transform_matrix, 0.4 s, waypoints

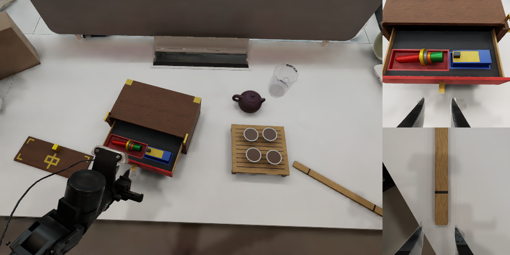R 257 -575 60, 23 38 -89, 86 -51 0, 34. L 317 180 136, 70 -17 -69, -25 -97 0, 26. Camera 154 -3 750, 44 2 -90, 5 -100 0
right matrix: 0.454 0.860 0.233 0.257 0.769 -0.511 0.384 -0.575 0.449 0.005 -0.894 0.060; gripper: 0.034
left matrix: 0.672 -0.246 0.698 0.317 -0.174 -0.969 -0.174 0.180 0.720 -0.004 -0.694 0.136; gripper: 0.026

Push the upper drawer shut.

left matrix: 0.518 -0.242 0.820 0.321 -0.128 -0.970 -0.206 0.179 0.846 0.002 -0.533 0.082; gripper: 0.025
